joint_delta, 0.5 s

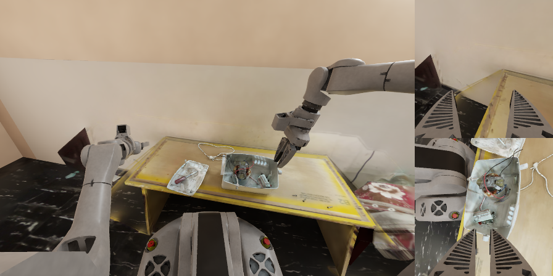R joints 24 -61 -115 -92 26 -27 69, 297 -286 184, 7 19 -98, 100 -4 6, 29. L joints 68 3 -10 -101 -1 55 0, 492 372 151, 87 17 -46, 19 -98 0, 119. Base. Camera -246 25 607, 87 -3 -49, -2 -100 1

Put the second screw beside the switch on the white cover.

R524477433536509514484501 B500500500
